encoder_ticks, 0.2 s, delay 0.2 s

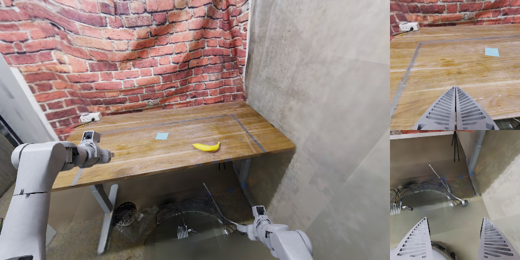R joints -68 -1 -1 -101 0 -53 -1, 439 -232 -212, 50 -1 -86, 1 -100 2, 119. L joints 43 25 -20 -114 -21 79 -6, 627 456 111, 73 8 -68, 11 -99 0, 0. Base. Camera 49 23 643, 83 2 -56, 1 -100 -3
1278,2040,2038,894,2045,1441,2040,119,2537,2337,1826,756,1807,2949,1978,0,0,0,2048

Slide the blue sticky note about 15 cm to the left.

1278,2040,2038,894,2045,1441,2040,120,2537,2337,1826,756,1808,2949,1978,0,20,1,2024
